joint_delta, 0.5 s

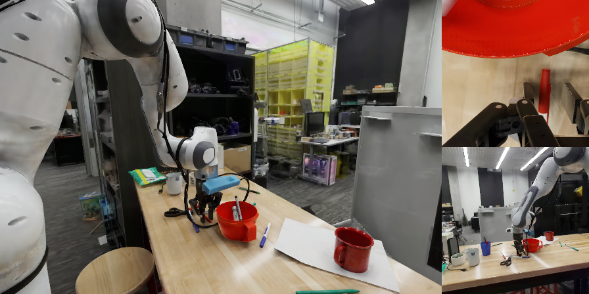R joints -8 21 12 -129 -7 150 -62, 539 41 12, 0 -1 -100, -95 32 0, 34. Camera -44 -406 432, 82 54 -20, 54 -84 -1

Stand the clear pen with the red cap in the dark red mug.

R500499500500500500500466
